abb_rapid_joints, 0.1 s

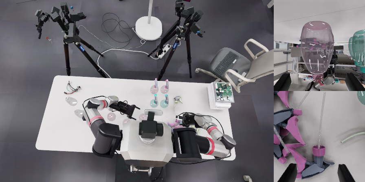R joints 0 -68 24 -94 91 -45 4, 181 -348 68, 4 39 -92, 99 -17 -3, 64. L joints -61 48 -97 -71 -8 -48 -125, 215 62 115, -26 -86 -44, 95 -30 1, 88. Camera -6 52 1386, 32 2 -95, 5 -100 0
T_ROB_R: MoveAbsJ [0.2,-67.8,23.8,-93.8,90.7,-45.0,3.7], vmax, fine, tool0;
T_ROB_R: g_MoveTo 63.6;
T_ROB_L: MoveAbsJ [-60.8,47.6,-96.9,-70.9,-8.3,-48.0,-125.2], vmax, fine, tool0;
T_ROB_L: g_MoveTo 87.8;

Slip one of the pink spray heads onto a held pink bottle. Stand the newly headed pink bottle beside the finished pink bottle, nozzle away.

T_ROB_R: MoveAbsJ [-1.7,-65.6,25.3,-91.5,92.1,-45.0,3.6], vmax, fine, tool0;
T_ROB_R: g_MoveTo 47.0;
T_ROB_L: MoveAbsJ [-60.2,45.9,-96.9,-69.9,-8.2,-47.1,-125.1], vmax, fine, tool0;
